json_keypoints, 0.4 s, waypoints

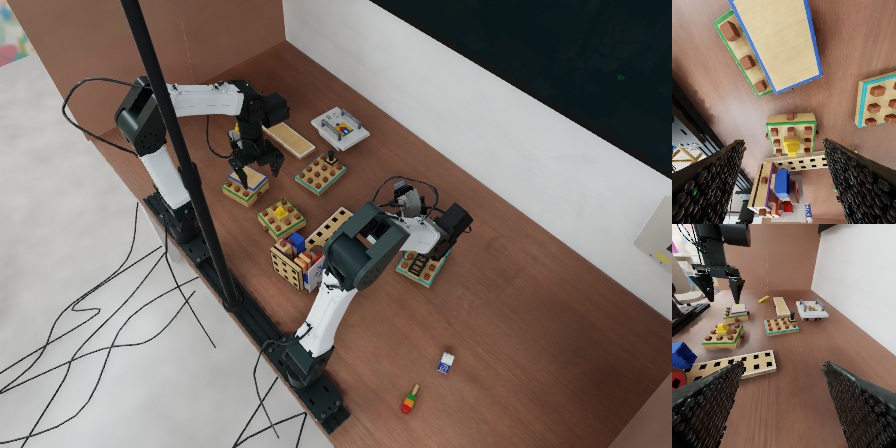R 401 -87 145, 12 96 -24, 99 -12 2, 83. L 228 221 116, -7 -14 -99, 99 -15 -5, 83. Camera -168 -549 1070, 38 44 -81, 76 -65 0
{"right": {"points": [385.9, -202.4, 174.2, 349.3, -80.6, 144.3, 451.9, -93.2, 146.1]}, "left": {"points": [237.2, 237.7, 235.0, 279.3, 213.3, 113.8, 177.6, 229.2, 119.1]}}

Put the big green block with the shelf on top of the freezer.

{"right": {"points": [385.9, -202.4, 174.0, 349.2, -80.6, 144.2, 451.9, -93.1, 146.0]}, "left": {"points": [236.5, 282.6, 228.4, 287.4, 292.3, 108.5, 186.4, 270.1, 108.4]}}
